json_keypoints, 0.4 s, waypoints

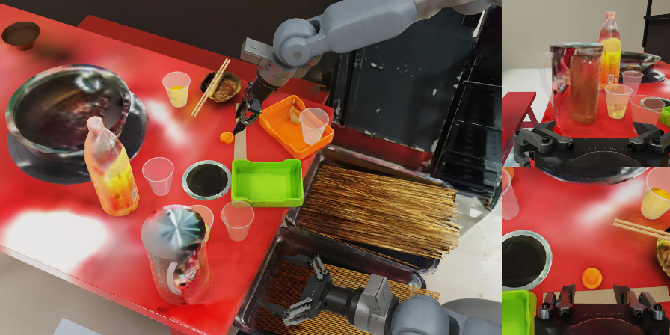R 755 -187 61, 42 12 -90, 26 -97 0, 51. L 539 211 106, 95 -13 -27, -13 -99 1, 103. Camera 390 751 1154, 20 -59 -78, -94 -34 1
{"right": {"points": [704.8, -200.6, 168.7, 745.8, -152.5, 60.7, 764.1, -221.1, 60.4]}, "left": {"points": [424.6, 227.2, 139.3, 530.6, 150.2, 107.3, 547.2, 272.3, 105.7]}}

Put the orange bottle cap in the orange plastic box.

{"right": {"points": [724.3, -192.7, 126.1, 765.5, -145.0, 18.1, 783.5, -212.8, 17.9]}}
